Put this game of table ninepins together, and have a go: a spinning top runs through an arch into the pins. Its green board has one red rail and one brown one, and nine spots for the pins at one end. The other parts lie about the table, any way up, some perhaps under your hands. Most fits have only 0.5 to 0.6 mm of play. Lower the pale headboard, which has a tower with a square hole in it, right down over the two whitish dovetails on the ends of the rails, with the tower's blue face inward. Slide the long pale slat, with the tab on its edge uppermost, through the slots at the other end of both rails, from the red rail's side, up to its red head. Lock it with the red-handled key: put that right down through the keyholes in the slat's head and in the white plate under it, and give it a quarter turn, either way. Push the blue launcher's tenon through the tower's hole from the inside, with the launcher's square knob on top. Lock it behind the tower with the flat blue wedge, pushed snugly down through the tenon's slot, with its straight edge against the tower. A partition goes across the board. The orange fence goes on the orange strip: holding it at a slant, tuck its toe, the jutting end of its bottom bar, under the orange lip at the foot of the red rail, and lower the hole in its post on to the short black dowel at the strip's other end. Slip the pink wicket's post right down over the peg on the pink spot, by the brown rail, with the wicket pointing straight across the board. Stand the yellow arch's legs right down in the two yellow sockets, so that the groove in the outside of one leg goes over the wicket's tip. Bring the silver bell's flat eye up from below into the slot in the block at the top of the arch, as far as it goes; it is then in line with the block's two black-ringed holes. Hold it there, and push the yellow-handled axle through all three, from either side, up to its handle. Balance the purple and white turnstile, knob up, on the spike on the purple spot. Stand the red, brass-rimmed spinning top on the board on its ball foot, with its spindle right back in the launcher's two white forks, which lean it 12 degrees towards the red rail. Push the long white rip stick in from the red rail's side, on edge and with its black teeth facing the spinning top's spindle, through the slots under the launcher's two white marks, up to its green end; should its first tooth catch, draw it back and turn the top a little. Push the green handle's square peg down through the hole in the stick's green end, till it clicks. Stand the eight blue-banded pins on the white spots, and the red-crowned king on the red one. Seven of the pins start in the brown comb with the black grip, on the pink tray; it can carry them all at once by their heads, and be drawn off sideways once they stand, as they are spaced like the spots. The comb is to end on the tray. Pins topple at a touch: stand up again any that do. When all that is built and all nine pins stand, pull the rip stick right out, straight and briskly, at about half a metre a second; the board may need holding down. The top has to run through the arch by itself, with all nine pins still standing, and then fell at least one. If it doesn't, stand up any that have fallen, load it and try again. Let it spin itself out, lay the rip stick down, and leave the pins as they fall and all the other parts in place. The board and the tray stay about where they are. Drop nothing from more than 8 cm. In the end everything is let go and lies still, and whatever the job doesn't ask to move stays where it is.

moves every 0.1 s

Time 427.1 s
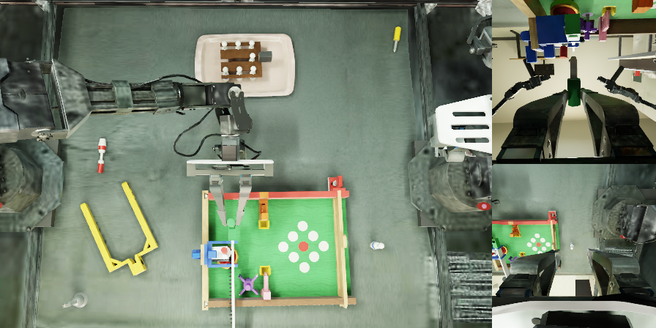C579 R573633279500600500400500499035 L495680255503529404400502498013

L503499498
L502501499499500500490
L502501499
L501502499498499500490
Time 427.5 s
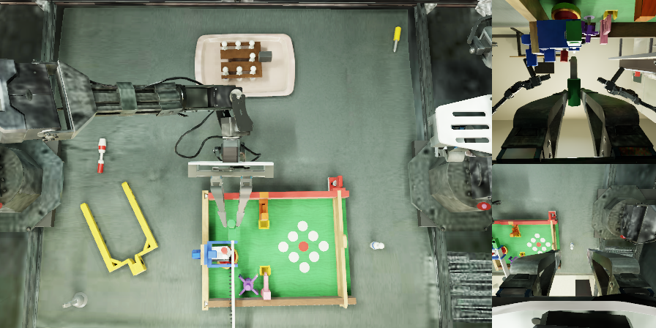C579 R573633279500600500400500499035 L495682254502528404400501498013

L501503499498499500490
L501502499
hold
L501497500
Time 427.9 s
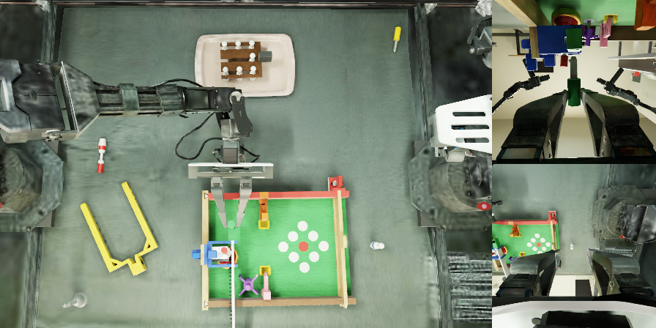C579 R573633279500600500400500499035 L495684254503527404400500497013

L501496500
L501496500
L501496499
L500497499
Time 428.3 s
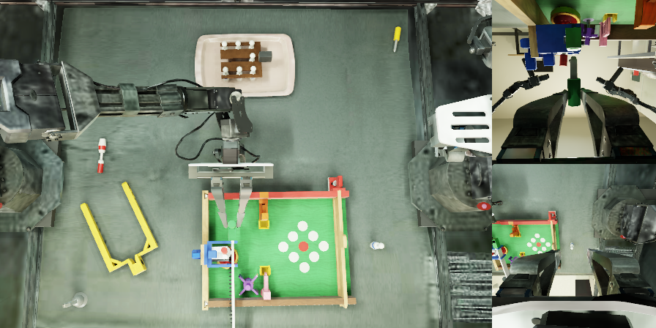C579 R573633279500600500400500499035 L495683254503527404400500497013

L500498500
L500498500
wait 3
L500501500
L500502499499501499490
L500503499
L500505500
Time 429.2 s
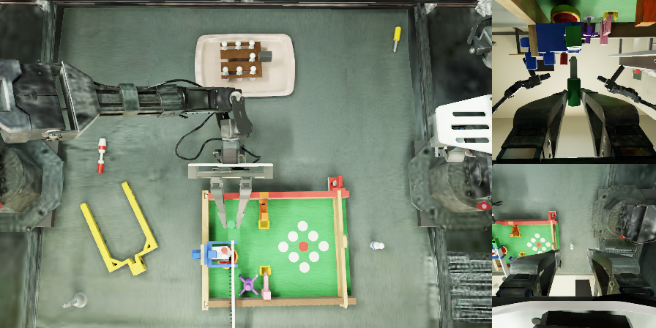C579 R573633279500600500400500499035 L495683254503526403400501498013

L501506500
L501506500
L502506500
L501504500
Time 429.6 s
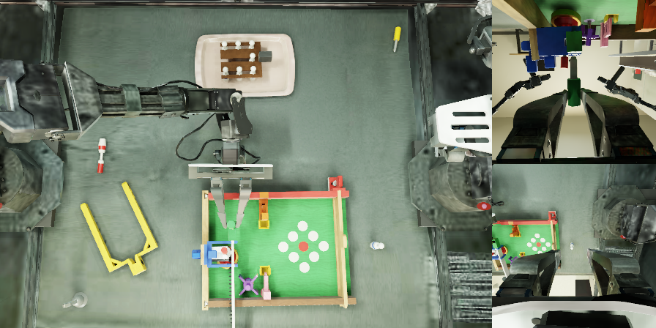C579 R573633279500600500400500499035 L495684254502526403400501498013

L501503500
L502503500
L501503499
L502503500
L502502500
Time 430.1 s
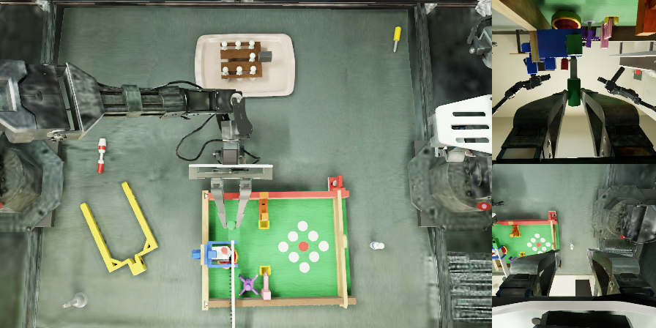C579 R573633279500600500400500499035 L495685254502525403400501498013

L501501500
L501502500
hold
hold
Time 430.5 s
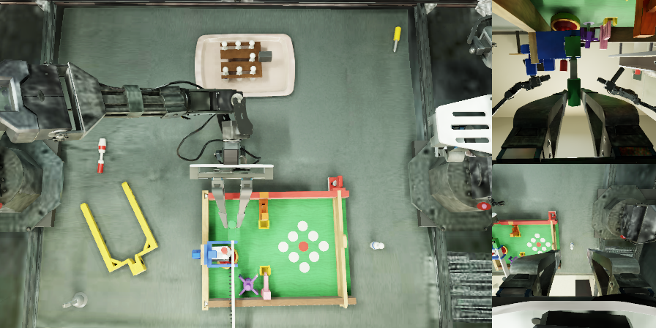C579 R573633279500600500400500499035 L495686254502526403400501498013

hold
L500502500
L500503500
L499504499
L499504499
L499505500
